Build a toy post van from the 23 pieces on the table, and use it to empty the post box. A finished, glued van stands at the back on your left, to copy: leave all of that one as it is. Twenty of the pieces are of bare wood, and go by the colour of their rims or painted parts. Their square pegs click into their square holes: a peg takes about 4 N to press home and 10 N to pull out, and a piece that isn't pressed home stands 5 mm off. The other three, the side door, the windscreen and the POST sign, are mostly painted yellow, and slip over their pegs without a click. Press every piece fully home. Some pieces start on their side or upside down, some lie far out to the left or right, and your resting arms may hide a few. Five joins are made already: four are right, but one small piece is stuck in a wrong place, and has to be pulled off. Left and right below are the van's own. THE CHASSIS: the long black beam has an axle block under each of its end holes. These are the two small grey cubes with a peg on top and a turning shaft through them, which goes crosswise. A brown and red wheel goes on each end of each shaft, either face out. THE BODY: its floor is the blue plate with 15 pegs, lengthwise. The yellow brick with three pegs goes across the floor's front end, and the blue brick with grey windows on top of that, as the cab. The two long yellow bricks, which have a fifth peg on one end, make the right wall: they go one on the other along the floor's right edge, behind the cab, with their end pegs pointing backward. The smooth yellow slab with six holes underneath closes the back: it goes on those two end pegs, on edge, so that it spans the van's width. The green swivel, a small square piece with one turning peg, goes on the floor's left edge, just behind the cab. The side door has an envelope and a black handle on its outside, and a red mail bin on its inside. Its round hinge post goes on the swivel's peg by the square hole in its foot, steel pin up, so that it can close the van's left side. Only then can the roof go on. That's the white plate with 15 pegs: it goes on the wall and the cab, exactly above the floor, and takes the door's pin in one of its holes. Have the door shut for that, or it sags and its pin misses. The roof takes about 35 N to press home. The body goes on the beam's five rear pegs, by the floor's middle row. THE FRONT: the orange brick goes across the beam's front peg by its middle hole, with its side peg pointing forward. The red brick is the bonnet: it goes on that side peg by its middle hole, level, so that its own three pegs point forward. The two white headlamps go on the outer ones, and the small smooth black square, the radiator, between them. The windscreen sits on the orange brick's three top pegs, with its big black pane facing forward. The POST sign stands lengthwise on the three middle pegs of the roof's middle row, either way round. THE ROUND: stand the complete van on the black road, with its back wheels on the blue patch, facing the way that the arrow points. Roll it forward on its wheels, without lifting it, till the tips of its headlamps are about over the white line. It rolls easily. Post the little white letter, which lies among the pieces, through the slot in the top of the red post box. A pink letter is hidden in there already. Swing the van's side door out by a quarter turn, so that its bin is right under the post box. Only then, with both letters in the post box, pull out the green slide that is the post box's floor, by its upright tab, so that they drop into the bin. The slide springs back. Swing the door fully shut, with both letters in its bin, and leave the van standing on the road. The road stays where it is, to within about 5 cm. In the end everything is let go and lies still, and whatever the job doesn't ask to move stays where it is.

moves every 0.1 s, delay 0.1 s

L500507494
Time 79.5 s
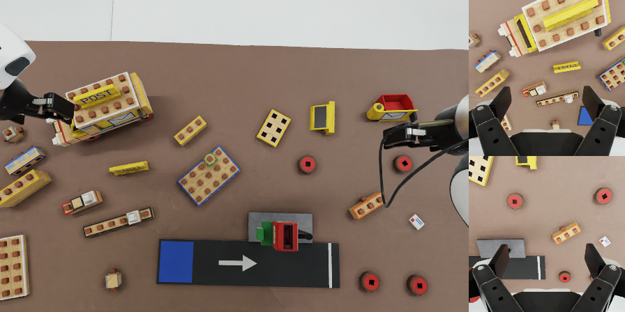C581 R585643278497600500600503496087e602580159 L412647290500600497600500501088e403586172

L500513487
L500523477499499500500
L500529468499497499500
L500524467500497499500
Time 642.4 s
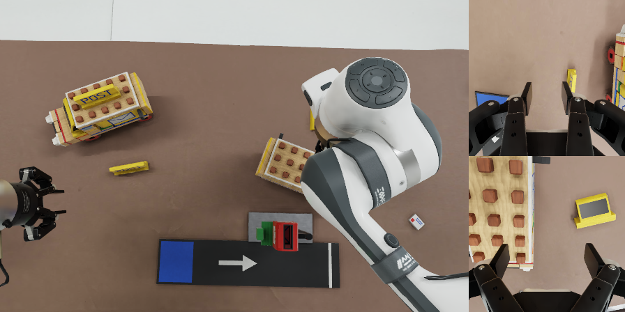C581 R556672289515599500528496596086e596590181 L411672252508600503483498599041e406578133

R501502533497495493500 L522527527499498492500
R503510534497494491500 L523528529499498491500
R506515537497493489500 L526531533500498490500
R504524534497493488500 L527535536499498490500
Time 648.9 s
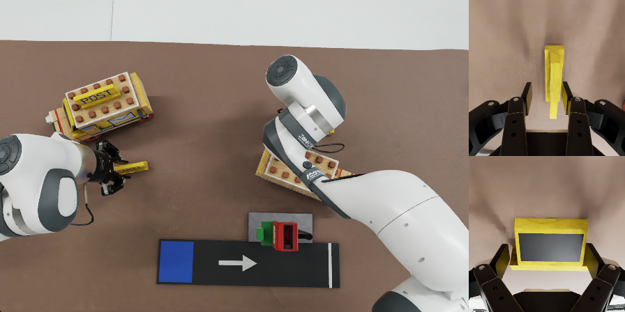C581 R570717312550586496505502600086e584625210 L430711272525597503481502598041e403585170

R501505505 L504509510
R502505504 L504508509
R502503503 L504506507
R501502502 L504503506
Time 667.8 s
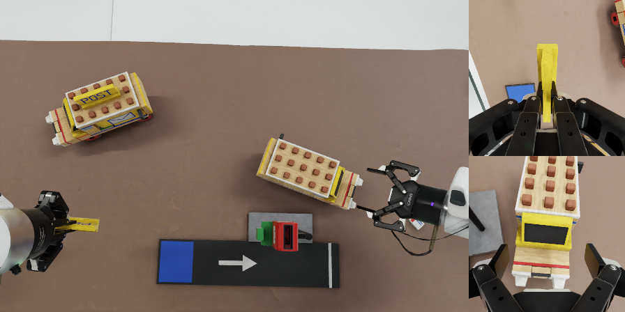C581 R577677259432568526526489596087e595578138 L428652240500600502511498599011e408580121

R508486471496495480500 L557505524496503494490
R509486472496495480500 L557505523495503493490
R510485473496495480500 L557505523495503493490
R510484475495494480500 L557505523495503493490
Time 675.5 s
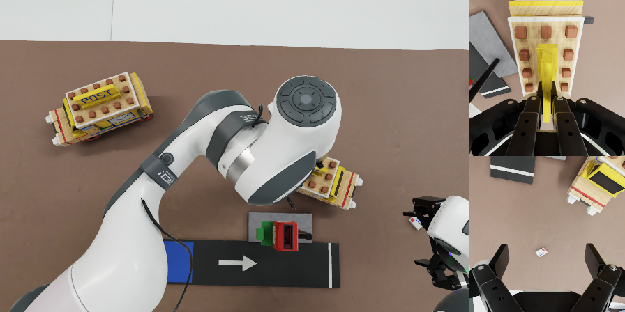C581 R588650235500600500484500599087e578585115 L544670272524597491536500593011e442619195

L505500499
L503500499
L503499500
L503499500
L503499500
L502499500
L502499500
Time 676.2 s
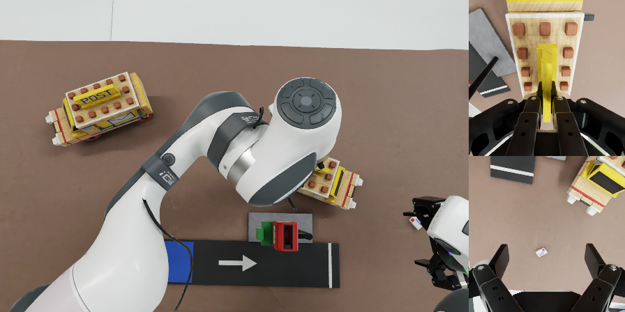C581 R588650235500600500484500599087e578585115 L545670272526596491535499594011e442619195

hold
hold
hold
hold
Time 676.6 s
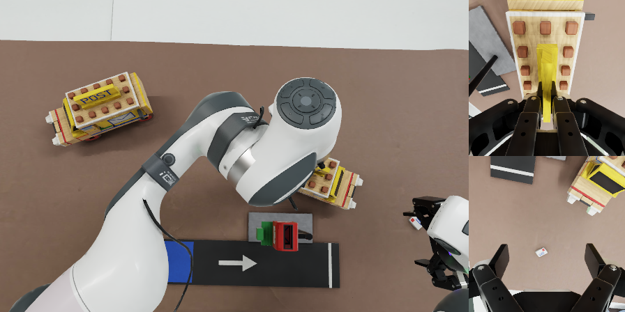C581 R588650235500600500484500599087e578585115 L545670272526596491534500594011e442619195

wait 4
L501501500
L501502500501500500490
L501503500
L501505499
L500505499
L499504499
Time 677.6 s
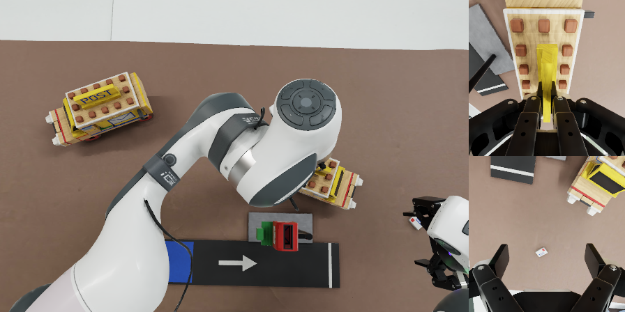C581 R588650235500600500484500599087e578585115 L546670272526596492534499594011e442619195

L499503499
L499502499
L498502499
L498502499
L498502499
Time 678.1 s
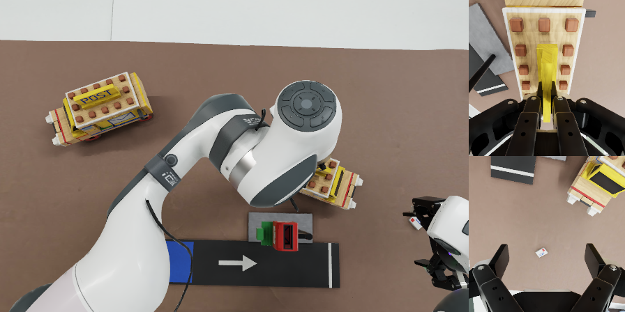C581 R588650234500600500484500599087e578585115 L546671272526596492534499594011e442619195

L498502500
L497502501
L498501501
L499501501
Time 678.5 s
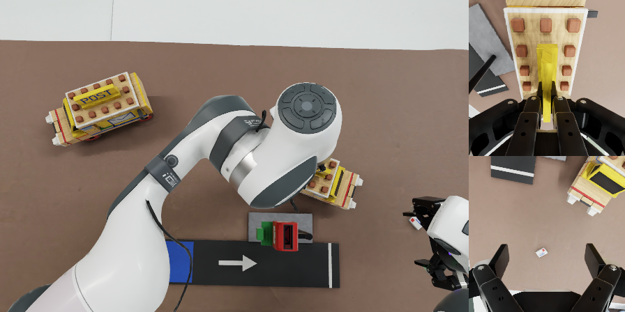C581 R588650234500600500484500599087e578585115 L546672272526596492534499594011e441618195

L499501501
L500502501
hold
hold
hold
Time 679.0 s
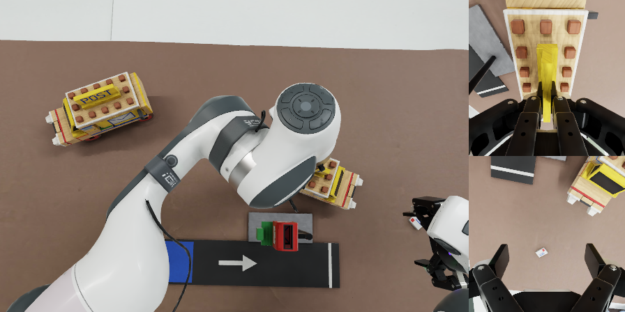C581 R588650234500600500484500599087e578585115 L546672272526596492534499594011e441618195

L500501501
L500502501
L500502501
L500502501
L500502501
L500502501
L500503501
L500503501
L500503501
L500504501
L500504501
L500504501
L499505501
L499506501
L499507501
L499508501
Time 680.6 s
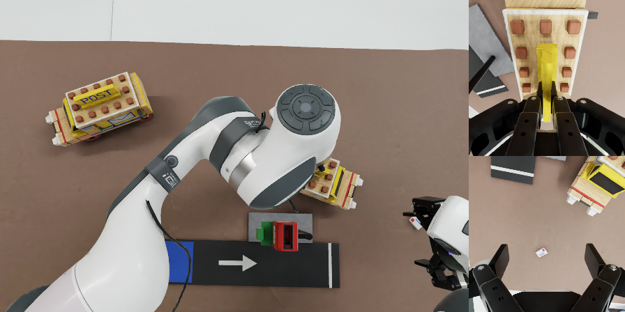C581 R588650234500600500484500599087e578585115 L546672272526596492534499594011e441618195

L499507501
L499507501
L499507501
L499507501
L499507501
L499507501
L499507501
L499507501
L499507498500499501490
L498506495500498501490
L501507497500497501490
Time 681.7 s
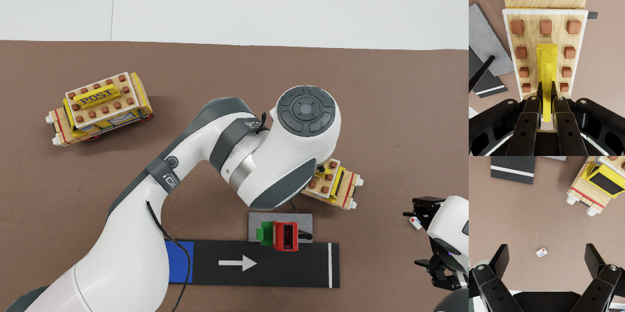C581 R588650234500600500484500599087e578585115 L546672272526596493534498594011e441617195

L504507499500496501490
L502507503500499501490
L500507507500502501490
L497507506500504501490
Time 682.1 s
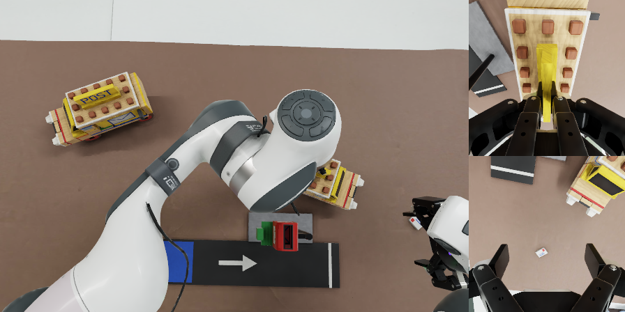C581 R588650234500600500484500599087e578585115 L546673271526596493532498595011e440616194

L494507504500506501490
L496507501500505501490
L498507498500503501490
L501507499499500501490
L504508500499498501490
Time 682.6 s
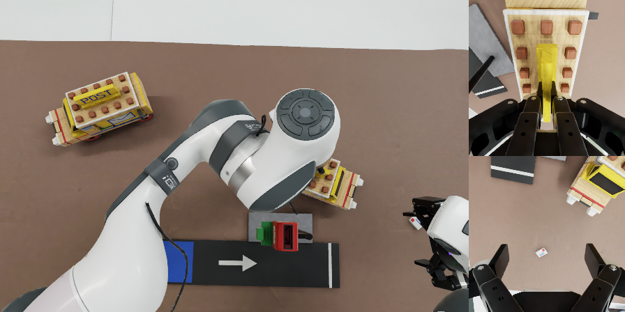C581 R588650234500600500484500599087e578585115 L546673272526596493534497594011e440616194

L503508502
L501508504
L501508503499499501490
L500508501500501501490
L500508501
L500508501
L500508501
L500508501
L500508501
L500508501
L500508501
L500508501
L500503501
L500498501500500500490
L500493502
L499488502500501501490
L499488502
L499489502
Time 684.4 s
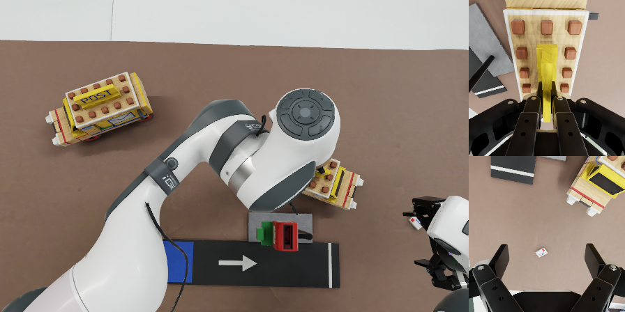C581 R588650234500600500484500599087e578585115 L546672272526596493533497594011e440616194

L500491501
L501493500
L503494501
L504495503
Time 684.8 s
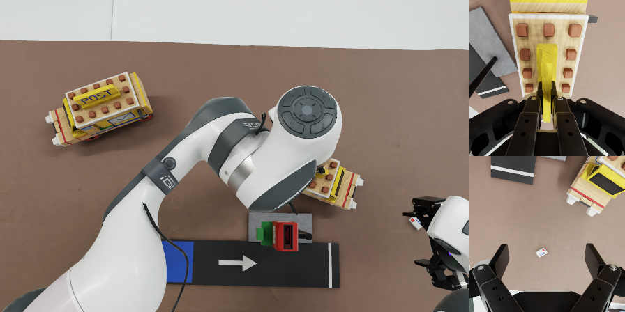C581 R588650234500600500484500599087e578585115 L545671271524597493534499594011e441617194

L504497504
L503498505
L501499504
L500499502
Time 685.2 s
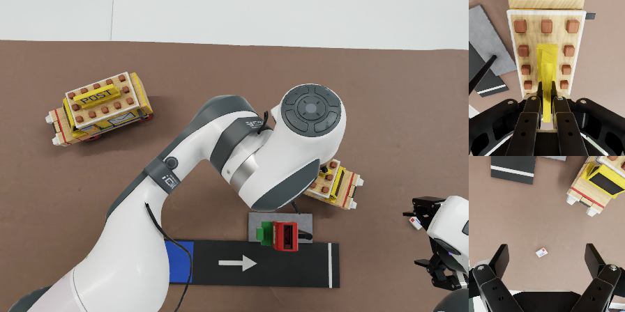C581 R588650234500600500484500599087e578585115 L546670272525597493534498594011e442618195

hold
hold
hold
hold
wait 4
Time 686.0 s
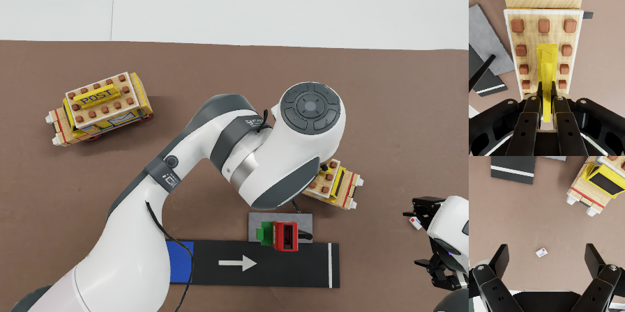C581 R588650234500600500484500599087e578585115 L546670272526596493534498594011e442619195

hold
hold
hold
hold
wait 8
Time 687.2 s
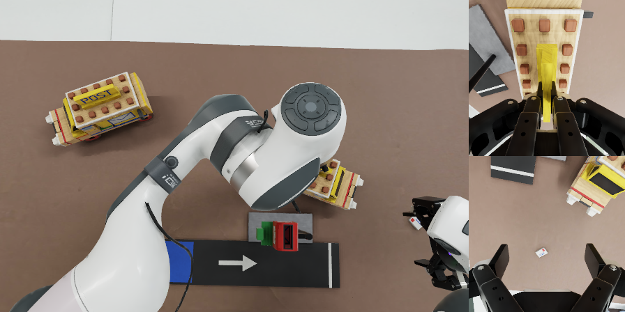C581 R588650234500600500484500599087e578585115 L546670272525596493534498594011e442618195

hold
hold
hold
hold
